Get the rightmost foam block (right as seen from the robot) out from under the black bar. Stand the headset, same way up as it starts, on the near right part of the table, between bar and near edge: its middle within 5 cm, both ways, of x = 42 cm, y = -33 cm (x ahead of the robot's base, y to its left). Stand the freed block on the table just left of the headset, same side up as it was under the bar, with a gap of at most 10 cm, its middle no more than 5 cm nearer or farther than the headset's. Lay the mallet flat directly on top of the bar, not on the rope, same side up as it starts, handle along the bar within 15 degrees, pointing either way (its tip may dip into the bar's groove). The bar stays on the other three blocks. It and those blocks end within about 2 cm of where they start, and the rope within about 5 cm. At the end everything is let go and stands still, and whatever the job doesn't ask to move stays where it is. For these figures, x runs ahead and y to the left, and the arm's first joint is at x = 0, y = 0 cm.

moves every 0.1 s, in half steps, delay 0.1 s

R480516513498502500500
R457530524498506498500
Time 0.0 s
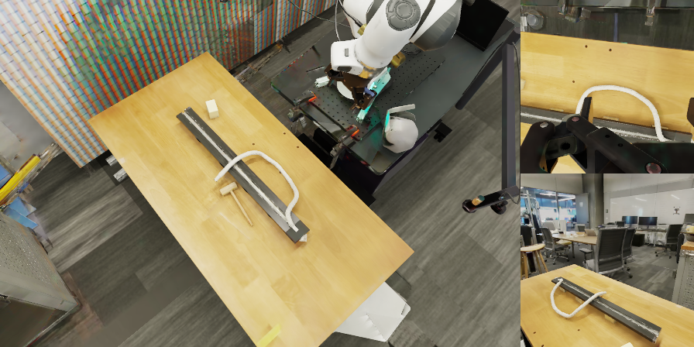C563 R556708412487597518568522430088e620627506

R437546538496508499500
R422554546496508499500
R416558551496506499500
R416556551496506501500
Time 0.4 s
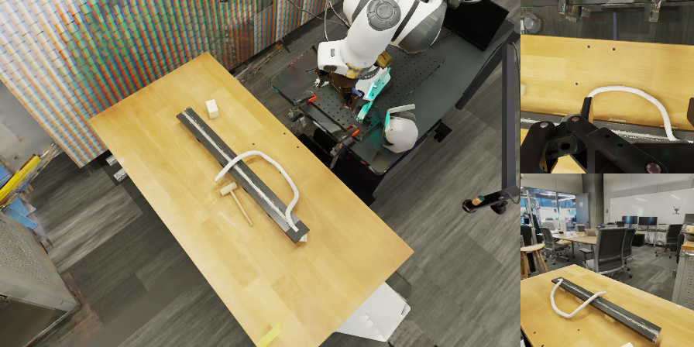C563 R548714417489598517564520426088e619626505

R418556550496504501500
R420554550498504500500
R420554550498504500500
R420554550498506500500
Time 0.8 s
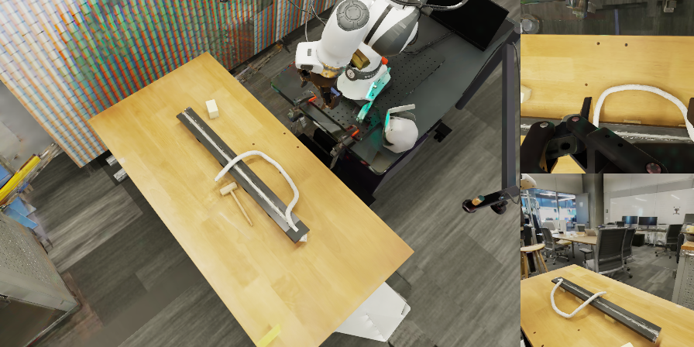C563 R537722423491598515561518423088e617625503

R420556550496506501500
R420556550496504499500
R421556552496504499500
R421556552498504498500
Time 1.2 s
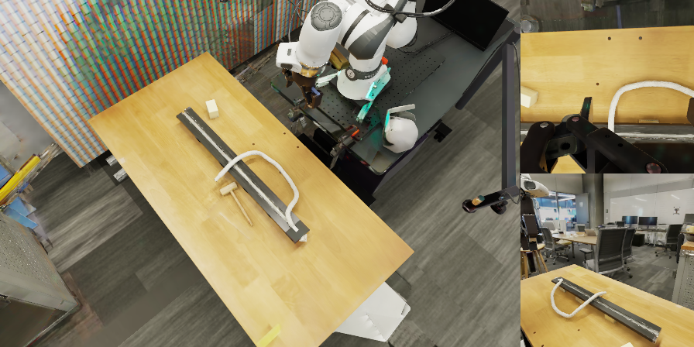C563 R526730429492599513558515420088e612624499

R421556552498504500500
R422556550498504500500
R422556550498504500500
R422556550498506498500
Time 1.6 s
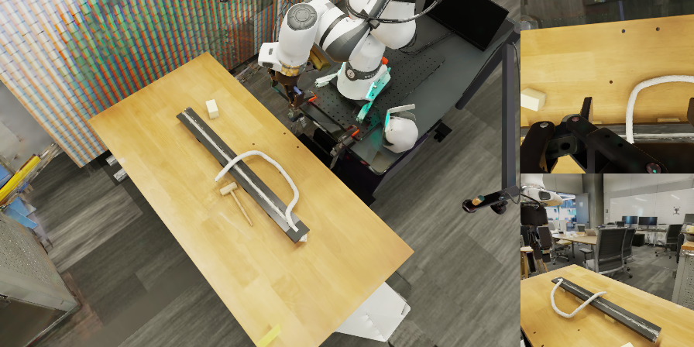C563 R515737436493599512554513417088e606622495

R422556550498506498500
R420556550498506498500
R418554548498504498500
R416552547498504498500
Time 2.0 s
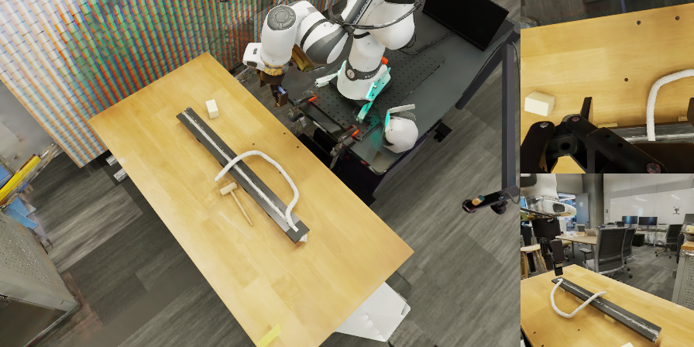C563 R506745442495599510550511414088e597622491

R414552547498504498500
R414552547498504498500
R414554547498504498500
R414554547498504498500
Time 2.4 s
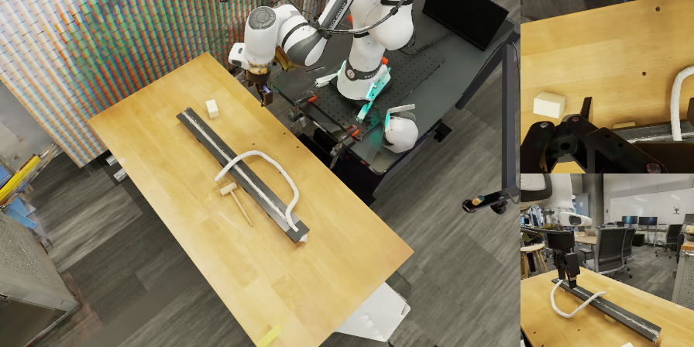C563 R495753449496600507547508412088e587622487

R414554547498506498495
R416556547498506498495
R416556545496506499500
R417556542495506497500
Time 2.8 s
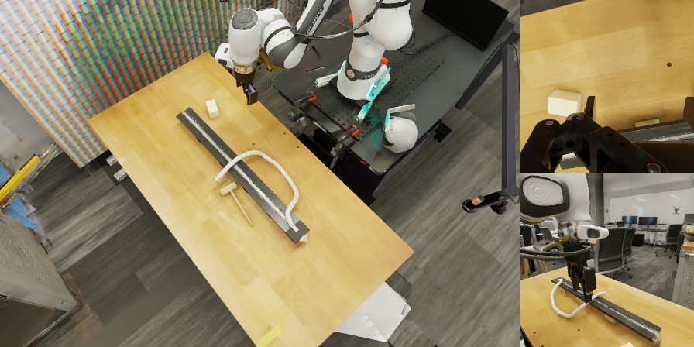C563 R484760455497600507544508410083e575625484

R417556542493506497500
R415556543493506497500
R415558543493506497500
R415558543495506497500
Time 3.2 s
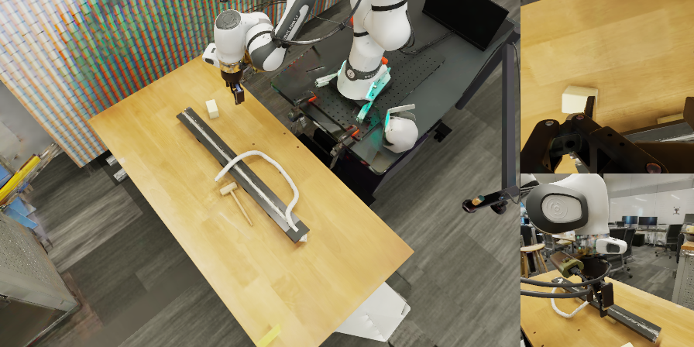C563 R473767462498600504540505408083e564629481

R417560542496506499500
R417562540496506499500
R425564537494506499500
R434560532494506499500
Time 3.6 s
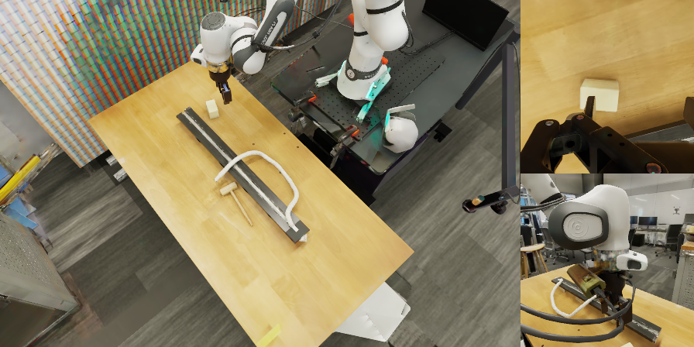C563 R463775467499600503536503407083e553634480

R445554526496504499500
R462538516
R467532511496502499500
R473526508
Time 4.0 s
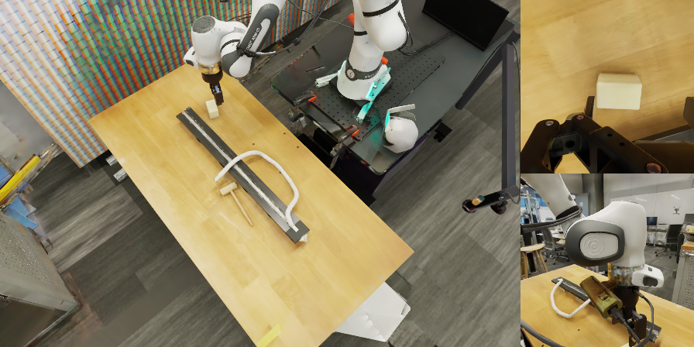C563 R457782471500600502533502406083e545639479

R475524510
R479522509
R481522509
R483520507494500501500
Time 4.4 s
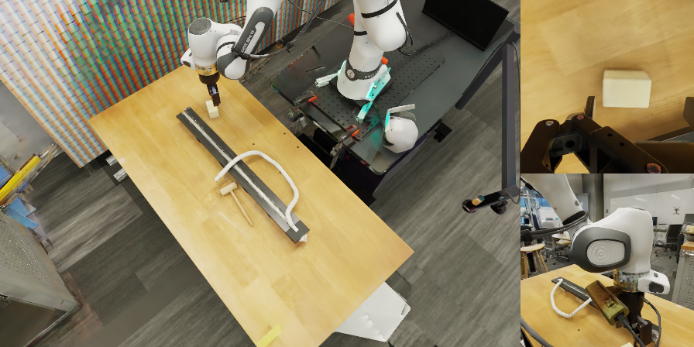C563 R455785472500600502533502405083e542642479

R482520505
R483520507
R486514504
R490510501
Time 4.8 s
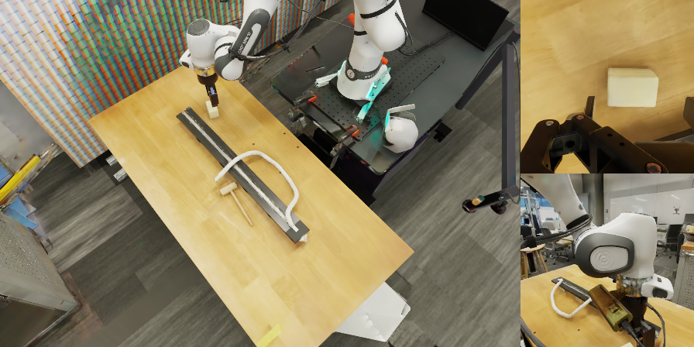C563 R453787473500600501532501405083e540644480

R492506499
R494504499
R496504501
R496504503
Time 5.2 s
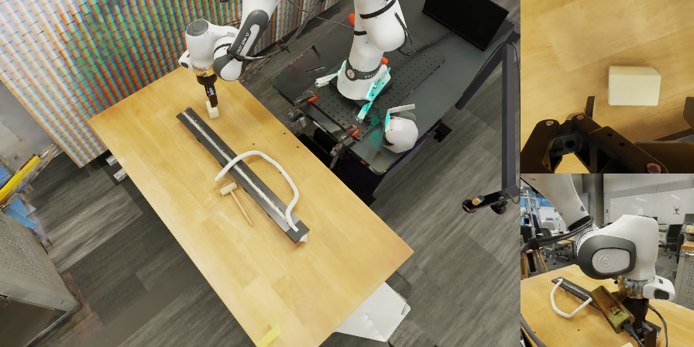C563 R452787473500600500532500405083e540644480

hold
hold
hold
hold
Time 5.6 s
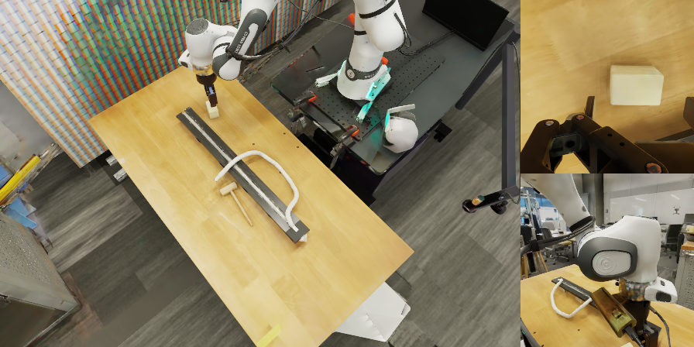C563 R452788474500600499533500405083e539645480

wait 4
R502520500
R502542498500502500500
R502560498
R500564498
R498558498
